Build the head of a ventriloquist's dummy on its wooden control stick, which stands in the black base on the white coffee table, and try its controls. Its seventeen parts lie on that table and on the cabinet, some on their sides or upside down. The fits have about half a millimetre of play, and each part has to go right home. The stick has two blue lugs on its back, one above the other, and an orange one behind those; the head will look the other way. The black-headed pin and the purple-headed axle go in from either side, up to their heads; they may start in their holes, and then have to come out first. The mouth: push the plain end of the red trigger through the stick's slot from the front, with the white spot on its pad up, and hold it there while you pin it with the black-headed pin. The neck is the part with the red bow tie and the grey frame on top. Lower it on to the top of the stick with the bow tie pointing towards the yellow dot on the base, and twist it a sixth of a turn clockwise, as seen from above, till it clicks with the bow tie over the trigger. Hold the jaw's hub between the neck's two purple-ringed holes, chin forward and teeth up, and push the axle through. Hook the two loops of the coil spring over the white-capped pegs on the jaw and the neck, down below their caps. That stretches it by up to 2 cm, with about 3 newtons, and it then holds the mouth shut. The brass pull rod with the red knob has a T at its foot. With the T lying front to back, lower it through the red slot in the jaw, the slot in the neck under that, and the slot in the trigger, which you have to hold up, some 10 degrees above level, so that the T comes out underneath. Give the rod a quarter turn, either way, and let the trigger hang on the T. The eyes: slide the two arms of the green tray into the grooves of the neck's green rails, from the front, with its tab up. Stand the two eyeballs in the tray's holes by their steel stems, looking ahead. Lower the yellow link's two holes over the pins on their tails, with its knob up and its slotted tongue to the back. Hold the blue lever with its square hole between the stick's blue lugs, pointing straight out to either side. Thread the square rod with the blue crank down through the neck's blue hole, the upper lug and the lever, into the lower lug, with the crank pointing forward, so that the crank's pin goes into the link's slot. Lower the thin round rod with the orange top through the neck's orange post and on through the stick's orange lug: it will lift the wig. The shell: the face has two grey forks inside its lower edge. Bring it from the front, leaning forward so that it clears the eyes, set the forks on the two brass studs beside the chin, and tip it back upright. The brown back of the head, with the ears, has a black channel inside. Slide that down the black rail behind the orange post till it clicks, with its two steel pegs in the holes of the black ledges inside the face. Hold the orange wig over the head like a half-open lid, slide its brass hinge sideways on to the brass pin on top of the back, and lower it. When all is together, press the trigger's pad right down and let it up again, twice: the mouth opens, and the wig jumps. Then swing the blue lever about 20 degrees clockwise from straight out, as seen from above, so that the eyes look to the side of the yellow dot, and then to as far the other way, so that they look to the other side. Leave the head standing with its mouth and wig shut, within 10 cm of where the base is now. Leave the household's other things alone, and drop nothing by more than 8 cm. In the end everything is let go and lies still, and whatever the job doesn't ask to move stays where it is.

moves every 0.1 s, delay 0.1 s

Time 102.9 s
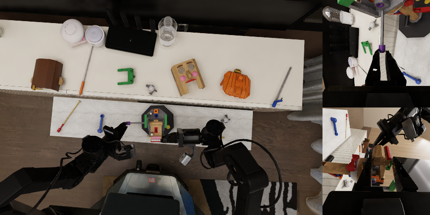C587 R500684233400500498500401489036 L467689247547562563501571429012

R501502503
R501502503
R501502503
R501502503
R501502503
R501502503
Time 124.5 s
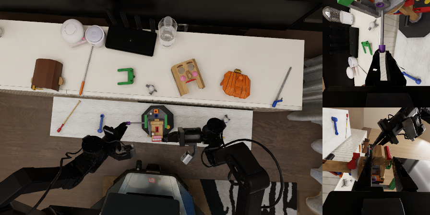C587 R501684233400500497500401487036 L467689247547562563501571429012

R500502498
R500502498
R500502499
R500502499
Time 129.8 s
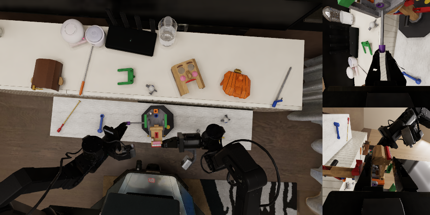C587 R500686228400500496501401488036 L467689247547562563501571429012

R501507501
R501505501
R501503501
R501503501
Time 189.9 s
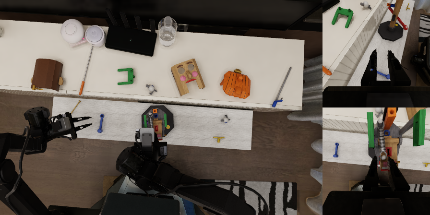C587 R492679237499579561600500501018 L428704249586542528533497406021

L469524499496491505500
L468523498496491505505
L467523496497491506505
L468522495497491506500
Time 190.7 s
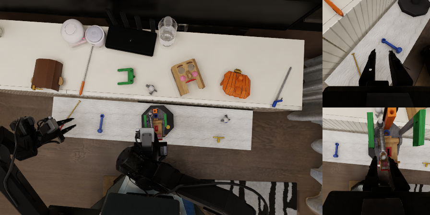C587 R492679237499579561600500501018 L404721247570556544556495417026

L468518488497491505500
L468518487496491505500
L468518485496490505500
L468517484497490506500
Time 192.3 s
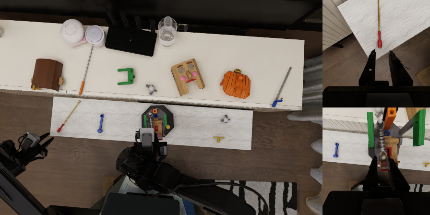C587 R492679237499579561600500501018 L371736231540572556581500442026

L493503495498497501500
L495502496
L497501497
L499501498
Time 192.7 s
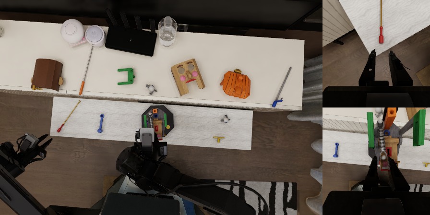C587 R492679237499579561600500501018 L369737229538573557583500444026

hold
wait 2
L504508504
L507513508501501500500
L509514509
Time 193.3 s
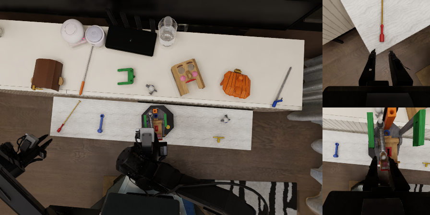C587 R492679237499579561600500501018 L369739229538573556583500445026

L508512508
L505509508
L505508507
L503505505
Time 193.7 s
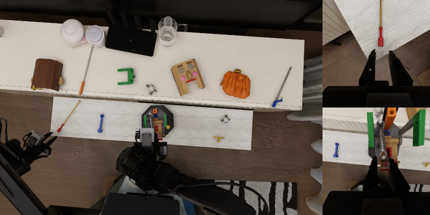C587 R492679237499579561600500501018 L372743232538573556583499444026

L503505505
L503505505
L504506506
L504506506
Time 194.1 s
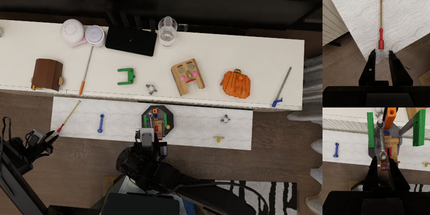C587 R492679237499579561600500501018 L373745233538573556583499444026

L503504505
L502502503500501500474
L501501502500501500474
L501500502501500500487
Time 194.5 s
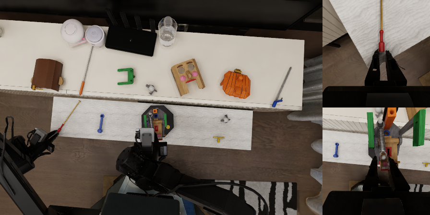C587 R492679237499579561600500501018 L373746235539573556583499444011

L501500501501500500490
L501501500500500500490
L501500501500500500490
hold
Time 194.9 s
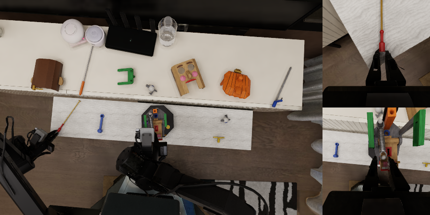C587 R492679237499579561600500501018 L373746235539573557583500444011

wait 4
R504500501500496500504 L499486500
R507499503499491501500 L498471500
R511498503500488502509 L495460503
R513497503501488502507 L491458505
R513497501501489502500 L492462504501500501490
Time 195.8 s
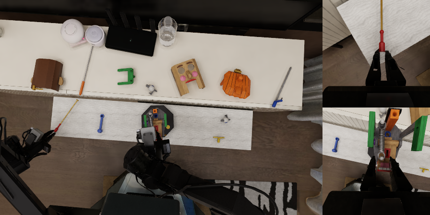C587 R494679238489579560598500518027 L373735236538573556583500444011

R513496500502490502511 L495462503
R513496499503490501510 L497460502
R513496498503489501506 L498458502
R509497498502493501500 L498471501
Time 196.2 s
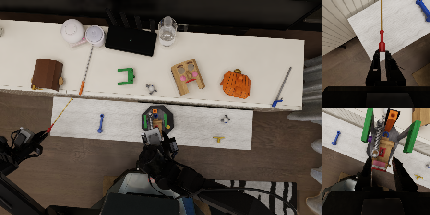C587 R497678237478578559594500534036 L373721235539574555583499444011

R510496498503494500509 L504473506501500498490
R509496496504490500509 L510470510501500496490
R511497495504489500505 L513464514502500495490
R509497497503494500500 L508474511502501498490
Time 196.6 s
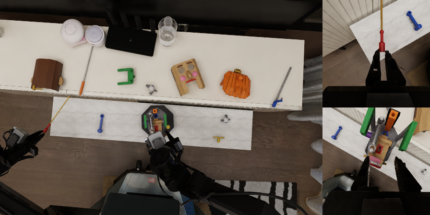C587 R500677236472575560590498544044 L375712237541572555583495444011

R509497498503494499500 L512483515501501495490
R508497496505491498500 L518485521500500492490
R510497495505490498500 L523483527500502490490
R508497496503494499500 L516485520501503494490
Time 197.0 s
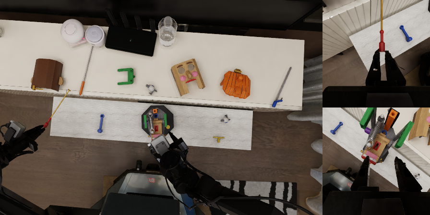C587 R503676234466573560583492556045 L383705245549568555582486444011

R508496497504494499500 L516485519501502494490
R508496496506491498500 L521483520499501491490
R510496494506490498500 L527480524500502490490
R508497496504494499500 L518485518501502494490
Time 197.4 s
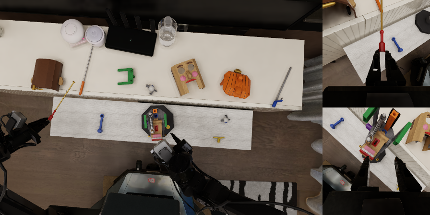C587 R505675233462570561576487563045 L389700251555564553580477444011

R508497496504494499500 L518485515500502494490
R508496494505492498500 L522482517498501491490
R510496493506491497500 L529478520499503490490
R507496496505494499500 L520483515500503494490
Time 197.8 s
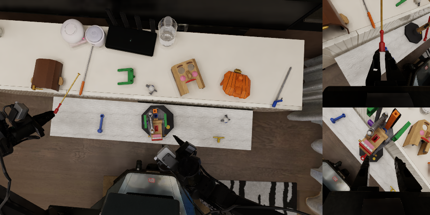C587 R508674231458568561569480570045 L397695258563559551576467444011

R506497497504496499500 L520484512499502494490
R506498496504496499500 L524482513496501491490
R506498495504495499500 L530478515496502490490
R504499496503496499500 L521482512498502494490
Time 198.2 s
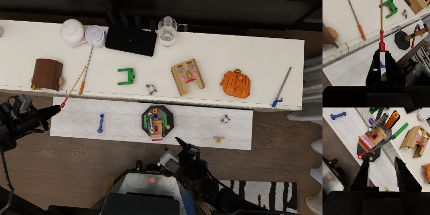C587 R510673230455564561562474574045 L408688263571554546570454446011

R502499498 L522484510496500494490
L526484511491498492490
L528483511493500492490
L529483511491499492490
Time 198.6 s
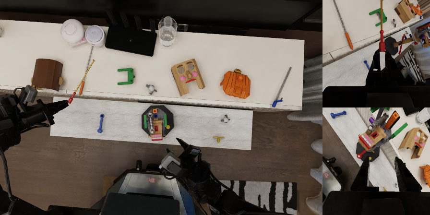C587 R511672229454564562561472574045 L418683267576550542565442452011

L531485510487497492490
L522489507492499495490
L522487506492499495490
L526486506487496494490
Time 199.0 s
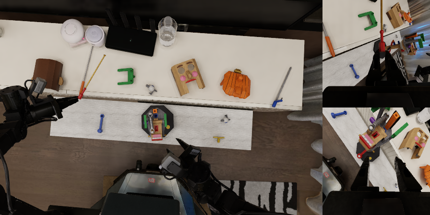C587 R511673229454564562561472574045 L427679270578550537562429466011

L523487505492499495490
L524484504492499495490
L526484504487496494490
L523486503492498495490
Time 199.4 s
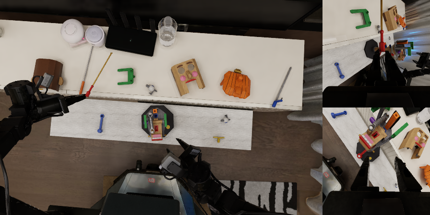C587 R511673229454564562561472574045 L438675271580551531557420483011

L523483502492499495490
L526482501487496494490
L523484500492498495490
L523482499492499496490
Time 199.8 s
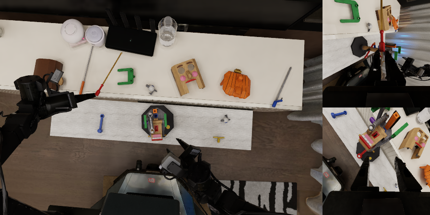C587 R511673229454564562561472574045 L446670271582549528552415496011

L526480498487496495490
L523481499491498495490
L522480496492499496490
L524479495487496496490
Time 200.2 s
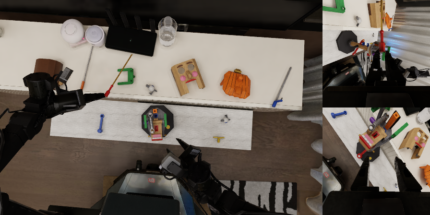C587 R511673229454564562561472574045 L455664270584549523548413512011

L522480495491498496490
L522477495492498495490
L522476493487496495490
L519480493490498496490
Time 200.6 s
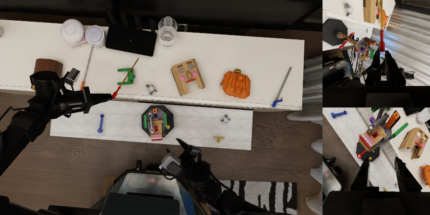C587 R511673229454564562561472574045 L464658268585549519542414530011

L519477492491498496490
L521475490487496496490
L518477491491498496490
L517475490491498496490
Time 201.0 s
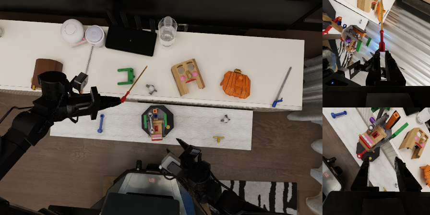C587 R511673229454564562561472574045 L472650264587547514536419546011

L518474488487496496490
L516477489491498496490
L514474488491498496490
L515473486487496496490
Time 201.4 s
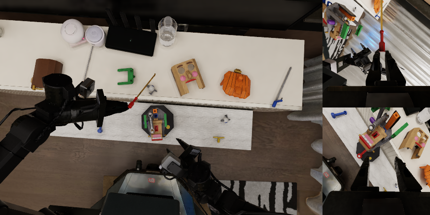C587 R511673229454564562561472574045 L478643260588546511531427561011

L513476487490498496490
L512476487490498497490
L513476485485496498490
L516481484483495499490
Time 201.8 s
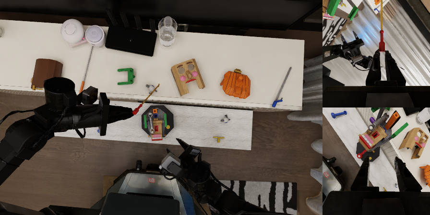C587 R511673229454564562561472574045 L483635255589545507525439575011

L515490487484494502490
L513500490484493505490
L514506491484493506490
L513508491485492507490
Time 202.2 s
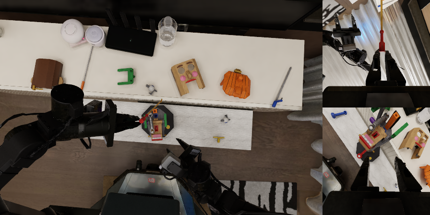C587 R511673229454564562561472574045 L488631250586550506518460590011

L512507491485492507490
L511507490486491507490
L510508492488491507490
L507505493492495504490
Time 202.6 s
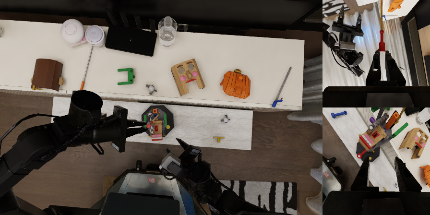C587 R511673229454564562561472574045 L493635247579561505508481598011

L506504495494496504490
L504504496494494504490
L505503495495495504490
L504504495495496504490
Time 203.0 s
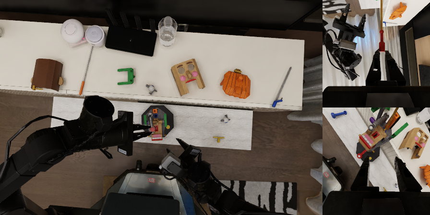C587 R511673229454564562561472574045 L495637244574567506500492600011

L505504495495495503490
L504505495495495504490
L503504495496496503490
L502502498498498501490
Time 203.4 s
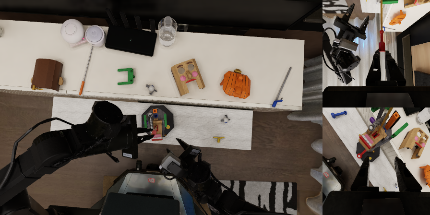C587 R511673229454564562561472574045 L496639242570571506494498600011

hold
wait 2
L499502502
L497504503
L498505503
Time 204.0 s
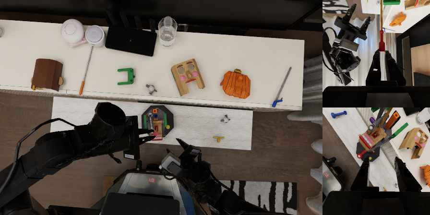C587 R511673229454564562561472574045 L497640242570571506493499600011

L498506503
L498504502
L497505502
L497505502
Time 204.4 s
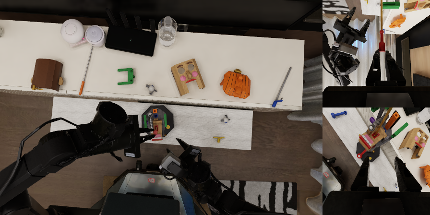C587 R511673229454564562561472574045 L497642243570571506493499600011

L497506502
L498507502
L498508502
L498507501
